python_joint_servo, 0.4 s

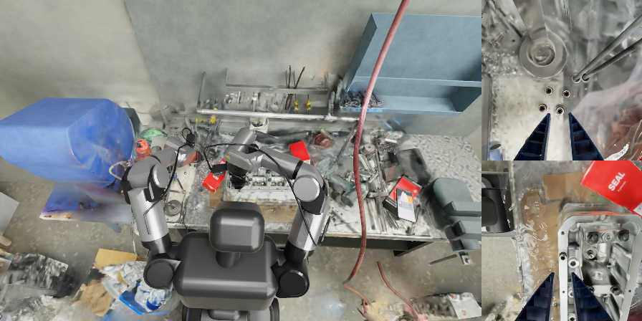R joints 41 -174 -80 -86 46 -84 62, 344 -25 208, 0 1 -100, 100 4 0, 20. L joints 46 172 30 -86 -42 -28 -121, 541 226 59, 42 1 -91, 4 -100 0, 20. Camera -169 -48 1207, 53 2 -85, 5 -100 1
right.servo_j([0.710, -3.042, -1.399, -1.496, 0.811, -1.471, 1.077])
right.gripper.move(0.020)
left.servo_j([0.797, 2.996, 0.525, -1.498, -0.729, -0.489, -2.108])
left.gripper.move(0.020)

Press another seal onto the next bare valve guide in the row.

right.servo_j([0.812, -3.037, -1.441, -1.581, 0.915, -1.403, 1.146])
right.gripper.move(0.021)
